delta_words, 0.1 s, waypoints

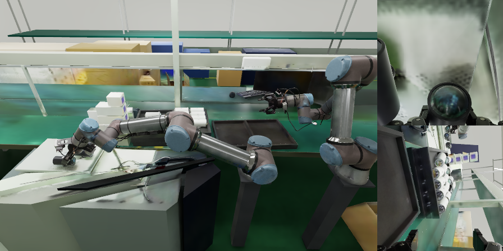R 487 629 1265, -94 26 23, -23 -96 15, 75. L -664 755 842, -63 77 4, -7 0 -100, 49. Camera 796, 0 53 85, 100 0 0

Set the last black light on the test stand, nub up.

R near 1 tipaway 0 L right 1 down 4 near 1 tipaway 0 close 41
